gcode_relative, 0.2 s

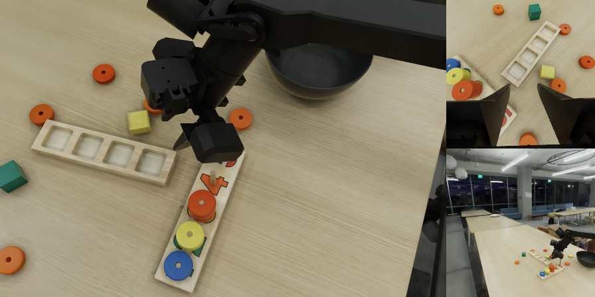R 553 -139 58, 49 25 -84, 46 -89 0, 47. Camera 456 129 549, 4 -44 -89, -100 -9 -1

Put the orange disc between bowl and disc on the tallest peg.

G91 G1 X4.9 Y-10.0 Z-2.0 A0.4 B-0.9 C-2.7 S48.1
